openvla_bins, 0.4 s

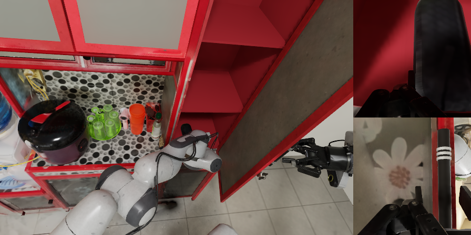R 369 125 693, -93 -3 37, -27 73 -63, 46. L 80 145 1243, -29 -21 93, 96 -9 28, 65. Camera 1095, 17 -61 -78

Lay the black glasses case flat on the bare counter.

128 128 128 128 128 128 133 133 142 114 128 128 128 71
